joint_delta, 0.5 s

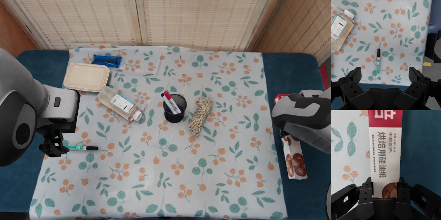R joints 19 5 -47 -151 9 154 -77, 376 -461 80, 0 -1 -100, -5 -100 1, 33. L joints 1 -40 0 -154 0 113 45, 329 252 292, -2 0 -100, -100 -1 2, 85. Camera 139 -20 865, 40 1 -91, -2 -100 -2

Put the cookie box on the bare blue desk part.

R393615563620629456329487
